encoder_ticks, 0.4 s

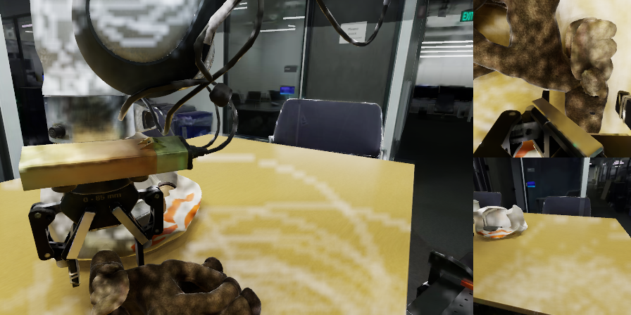R joints 34 25 20 -110 -10 133 65, 368 495 38, -4 0 -100, 9 100 0, 67. Camera 21 543 275, 80 -54 -26, -55 -83 3
2436,2333,2276,793,1940,3565,2783,67

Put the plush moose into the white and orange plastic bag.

2444,2348,2265,796,1913,3588,2807,26
